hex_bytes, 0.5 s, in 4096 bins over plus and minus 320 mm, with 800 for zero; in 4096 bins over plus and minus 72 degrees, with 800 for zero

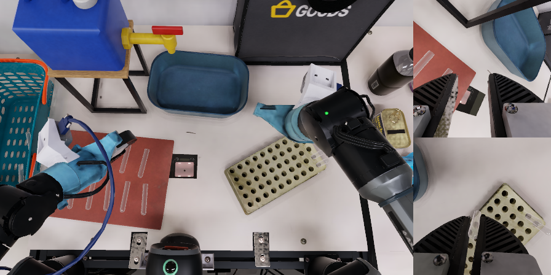R 173 565 185, 5 96 28, 94 5 -33, 9. L -168 575 150, 37 73 58, 66 -64 39, 32. Camera 849, 0 96 28, 100 0 0

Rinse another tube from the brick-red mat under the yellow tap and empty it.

7ED81C8897EF7E5820FFF8A86478BAAB55C6B02AA4
